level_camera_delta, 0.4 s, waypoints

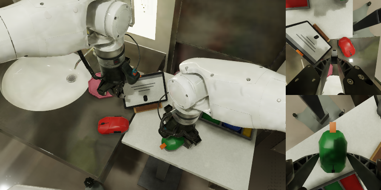R 114 651 281, 1 100 0, -58 0 81, 62. L -86 571 402, 0 100 0, -49 0 -87, 17. Camera 705, 0 83 57, 100 0 0

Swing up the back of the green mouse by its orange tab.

R560503489500556501459 L500500500500500500483
